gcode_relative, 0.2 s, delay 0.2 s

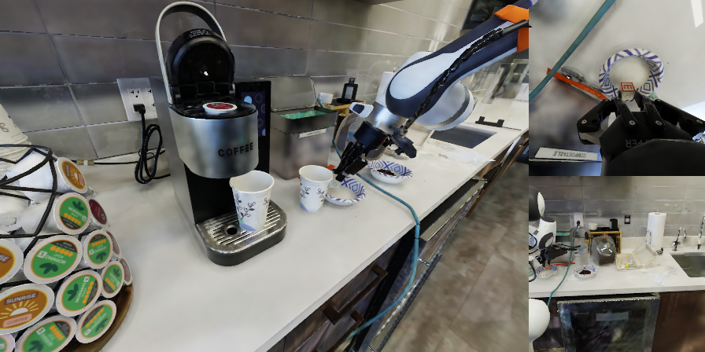R 669 115 72, 26 28 -92, -73 68 0, 36. Camera 333 618 379, 72 -49 -50, -55 -84 3

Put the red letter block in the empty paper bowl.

G91 G1 X-0.2 Y0.0 Z-1.4 A-0.2 B0.1 C-0.1 S5.5
